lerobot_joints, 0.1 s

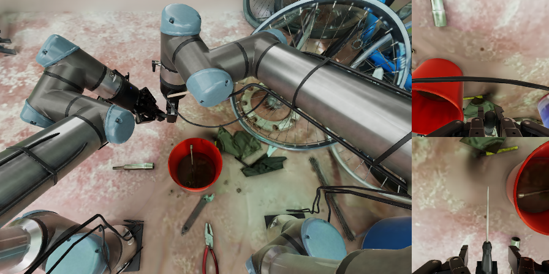R joints 116 -85 99 -110 -79 -63, 406 94 245, 0 21 -98, -100 -1 0, 56. L joints 67 -99 124 -130 -121 63, 407 133 229, 0 -56 -83, 100 0 0, 18. Camera 63 11 743, 44 -6 -89, -6 -100 3
{"right_j1.pos": 116.2, "right_j2.pos": -84.5, "right_j3.pos": 99.3, "right_j4.pos": -110.1, "right_j5.pos": -79.4, "right_j6.pos": -63.3, "right_grip.pos": 64, "left_j1.pos": 66.9, "left_j2.pos": -98.6, "left_j3.pos": 124.2, "left_j4.pos": -130.3, "left_j5.pos": -121.0, "left_j6.pos": 63.0, "left_grip.pos": 20}

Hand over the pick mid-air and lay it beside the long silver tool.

{"right_j1.pos": 116.0, "right_j2.pos": -85.1, "right_j3.pos": 98.6, "right_j4.pos": -108.8, "right_j5.pos": -79.6, "right_j6.pos": -63.5, "right_grip.pos": 64, "left_j1.pos": 66.9, "left_j2.pos": -98.6, "left_j3.pos": 124.2, "left_j4.pos": -130.2, "left_j5.pos": -121.0, "left_j6.pos": 63.0, "left_grip.pos": 0}
